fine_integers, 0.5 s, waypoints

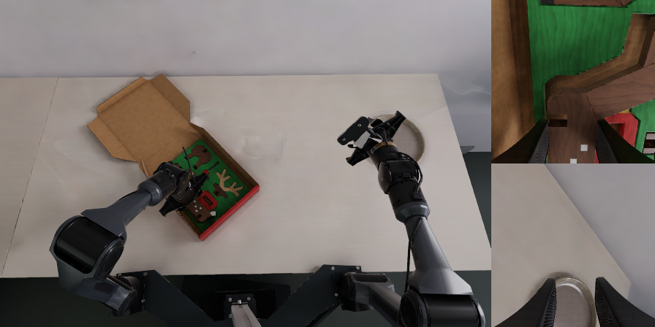R 386 -334 244, 80 -7 -59, 44 -59 67, 30. L 256 153 43, 2 -2 -100, 66 -75 3, 35. Camera 7 -11 956, 37 -1 -93, -2 -100 0
38647,-33386,24356,22120,10612,10644,2951,25562,15272,4314,29116,11026,130,3529

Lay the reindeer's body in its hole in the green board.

38228,-40575,22523,27268,3031,9855,3014,25240,15651,3727,29304,11050,27,0
